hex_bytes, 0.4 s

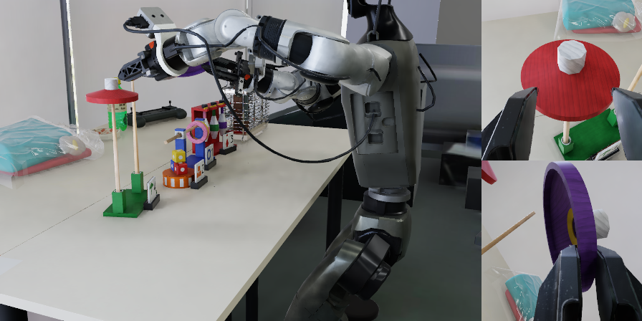R -68 134 1188, -92 -30 -26, 10 -80 59, 10. L -183 129 992, -75 37 54, 58 0 81, 45. Camera 400, 0 27 96, 100 0 0

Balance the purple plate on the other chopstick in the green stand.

8567818EC84488A5F4FFF80080080080080080072F
